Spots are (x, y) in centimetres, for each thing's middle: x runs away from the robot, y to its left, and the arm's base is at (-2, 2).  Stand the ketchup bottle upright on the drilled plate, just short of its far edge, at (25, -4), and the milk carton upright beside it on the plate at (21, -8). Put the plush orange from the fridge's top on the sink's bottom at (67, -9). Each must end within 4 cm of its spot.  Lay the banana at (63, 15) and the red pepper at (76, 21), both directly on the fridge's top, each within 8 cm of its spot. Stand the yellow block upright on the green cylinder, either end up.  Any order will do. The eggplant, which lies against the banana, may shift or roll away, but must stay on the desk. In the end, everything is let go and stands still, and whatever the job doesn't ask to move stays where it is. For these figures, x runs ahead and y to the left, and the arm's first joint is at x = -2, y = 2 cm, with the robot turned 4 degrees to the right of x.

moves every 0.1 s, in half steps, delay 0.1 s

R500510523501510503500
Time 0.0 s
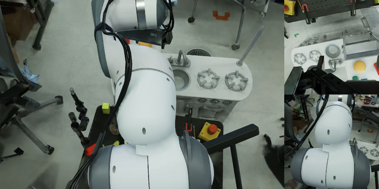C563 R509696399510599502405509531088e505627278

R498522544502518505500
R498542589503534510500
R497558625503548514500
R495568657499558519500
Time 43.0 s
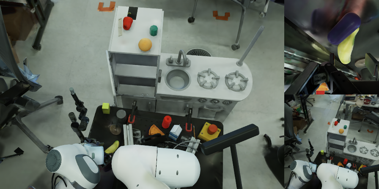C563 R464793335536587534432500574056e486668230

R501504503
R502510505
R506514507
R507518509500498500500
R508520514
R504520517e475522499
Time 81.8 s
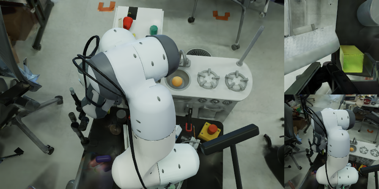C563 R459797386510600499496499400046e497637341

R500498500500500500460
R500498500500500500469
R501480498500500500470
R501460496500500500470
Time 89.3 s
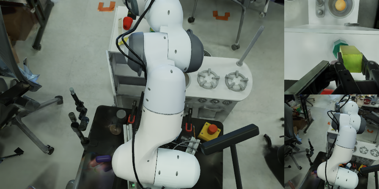C563 R515758479509600497496497400030e516659365

R500510517
R500510517
R501510515
R500508511
R502506507
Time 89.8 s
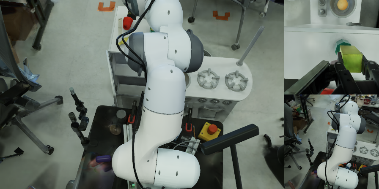C563 R515759480509600499496499400030e516660366

R502502505
R500500504
hold
hold
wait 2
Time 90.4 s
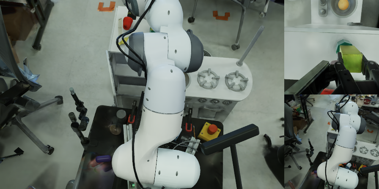C563 R515759481509600499496499400030e516660366

hold
hold
hold
hold
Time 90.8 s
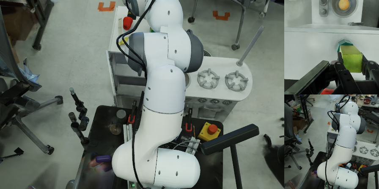C563 R515759481509600499496500400030e516660366

hold
R501500498498500499536
R501500498498500499536
R503500497498500499535
R503498497499500497526
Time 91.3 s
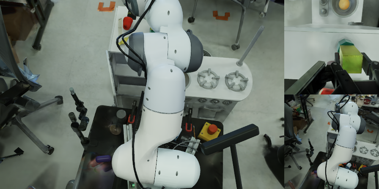C563 R515759482508600499496500400044e516661366

R503476497498500499517
R501454498498500499507
R500424496
R497400490
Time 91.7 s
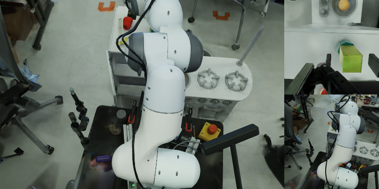C563 R515757482509600499496499400065e516660366

R494386472
R491382456
R489398446
R488416437
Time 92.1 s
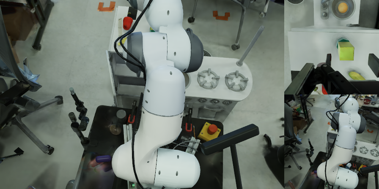C563 R515742481511599499495500400065e515656363

R489452444498498506500
R490478453498498506500
R490494464497498507500
R492502471499498508500
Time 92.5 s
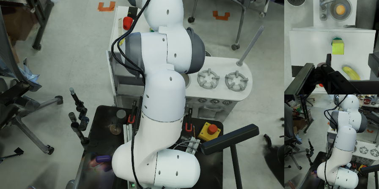C563 R515734477512599500496500400065e515651359

R492502476499498508500
R492498477499498508500
R492496482502498507500
R494496487
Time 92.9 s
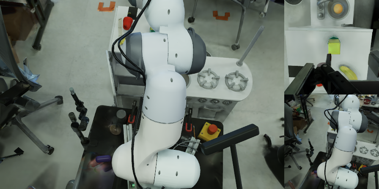C563 R515734475510599498495499400065e515649357

R497500492
R497504497
R497506501
R499506504
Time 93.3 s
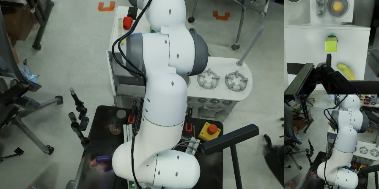C563 R514733473509600499496500400065e516647355

R500502506
R502500507
R502500507
R502500507
R502500507
R502500507
R502500507
R502500505
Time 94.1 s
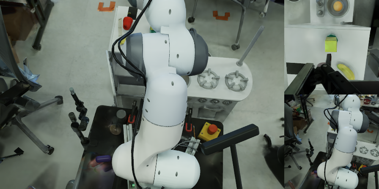C563 R514734473509600500496500400065e516647355

R500502504
R501504503
R501504503
hold
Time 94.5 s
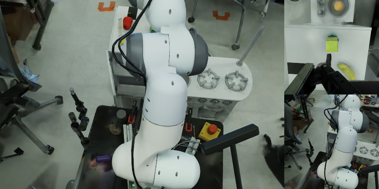C563 R514734474508600500496500400065e516647355

hold
hold
hold
R500498496
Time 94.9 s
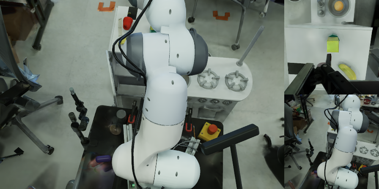C563 R514734475508600500496500400065e516648356

R500498496
R500498496
R500498496
R500498496
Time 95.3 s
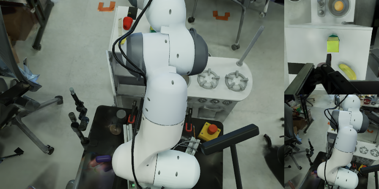C563 R514734475508600500496500400065e516648356

R500498496
R500498496
hold
hold
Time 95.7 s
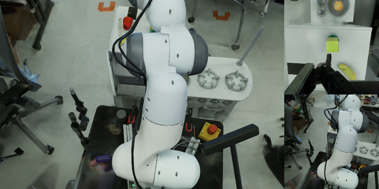C563 R514734474508600500496500400065e516648356

hold
hold
hold
hold
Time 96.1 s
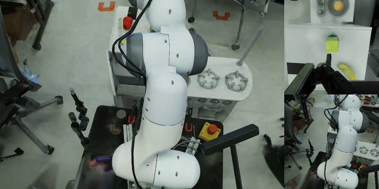C563 R514734474508600499496500400065e516648356

done
